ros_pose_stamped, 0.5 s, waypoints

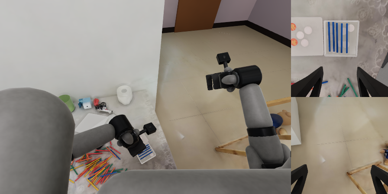R 588 -290 323, 73 -15 -66, 0 -97 23, 89. L 362 89 114, 13 -21 -97, -86 -51 0, 48. Base. Camera 65 61 749, 70 -1 -71, -1 -100 1
right_pose: {position: {x: 0.5881, y: -0.2897, z: 0.3231}, orientation: {x: 0.910, y: 0.046, z: 0.399, w: 0.105}}
right_gripper: {position: 0.0892}
left_pose: {position: {x: 0.3621, y: 0.0889, z: 0.1143}, orientation: {x: 0.862, y: -0.490, z: 0.110, w: 0.061}}
left_gripper: {position: 0.0484}
base: {forward: 0.0000, left: 0.0000, turn_left: 0.000}

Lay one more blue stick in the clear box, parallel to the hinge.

finished: true
